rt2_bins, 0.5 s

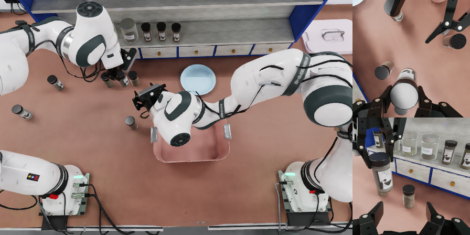R 364 167 189, 77 44 -45, 50 -87 0, 72. L 416 264 231, 2 1 -100, -92 39 -1, 45. Camera -88 27 1045, 35 0 -94, -1 -100 -1

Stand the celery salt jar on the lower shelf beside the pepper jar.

0 128 129 127 128 129 128 49 127 107 130 129 128 56 243
